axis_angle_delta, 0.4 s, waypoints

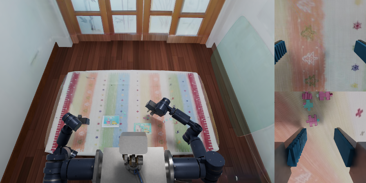R 505 -141 52, 17 29 -94, 45 83 34, 37. L 383 415 107, 26 -2 -97, -3 -100 2, 92. Camera -124 -4 1357, 55 -2 -84, -1 -100 1

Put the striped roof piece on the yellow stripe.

right position: -7.5 -12.2 -3.3; rotation: -0.64 0.22 0.74 29.4; gripper: 3.7
left rotation: -0.60 -0.79 -0.14 0.1; gripper: 9.2
